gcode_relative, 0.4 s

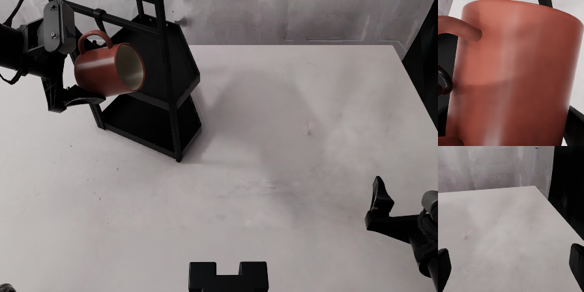R 177 -316 178, 97 -13 -21, -13 -99 2, 100. L 370 200 238, 40 -61 -69, -91 -17 -38, 85. Camera -102 -19 638, 62 0 -79, 1 -100 0

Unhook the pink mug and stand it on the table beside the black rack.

T2 G91 G1 X-2.3 Y1.2 Z0.3 A0.0 B0.0 C-0.1 S54.8
